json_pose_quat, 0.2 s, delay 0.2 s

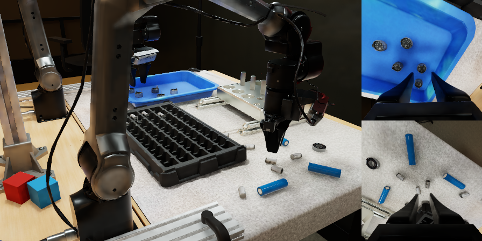R 366 -277 58, 2 -1 -100, -85 -53 -1, 25. L 286 298 58, 2 0 -100, -95 -33 -2, 40. Camera -100 -707 375, 44 80 -40, 87 -48 0
{"right": {"position": [0.366, -0.277, 0.058], "rotation": [0.001, -0.875, 0.484, -0.010], "gripper": 0.025}, "left": {"position": [0.286, 0.298, 0.058], "rotation": [0.006, -0.814, 0.581, -0.006], "gripper": 0.040}}

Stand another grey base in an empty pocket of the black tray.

{"right": {"position": [0.365, -0.283, 0.042], "rotation": [0.001, -0.863, 0.505, -0.006], "gripper": 0.026}, "left": {"position": [0.287, 0.306, 0.044], "rotation": [0.007, -0.815, 0.579, -0.004], "gripper": 0.041}}
